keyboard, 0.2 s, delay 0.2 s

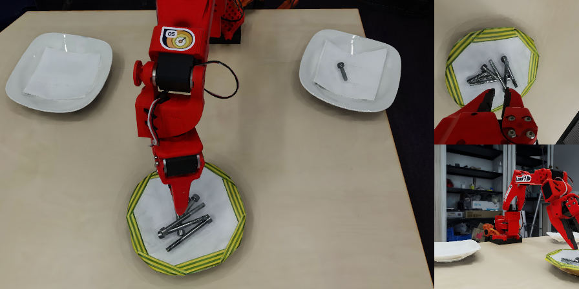R -46 398 135, -5 91 -42, 27 -39 -88, 12. Camera 457, 0 88 47, 100 0 0

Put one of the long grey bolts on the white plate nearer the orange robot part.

> a1 f3 s2 q2 j1 x1
